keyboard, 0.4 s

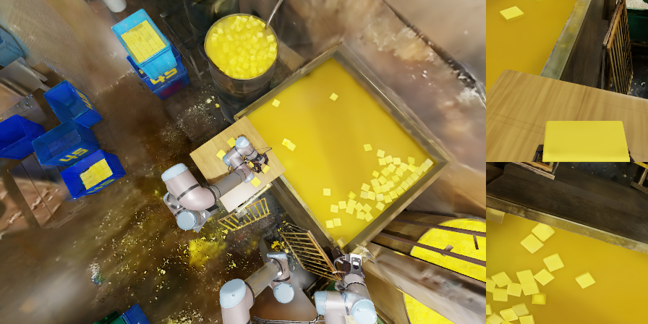R 498 1006 -282, 28 87 40, -81 -1 59, 88. L 152 1331 171, 53 73 -43, -62 0 -78, 50. Camera 2077, 0 99 16, 100 0 0

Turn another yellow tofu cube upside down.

L> d1 i3 j4 z16
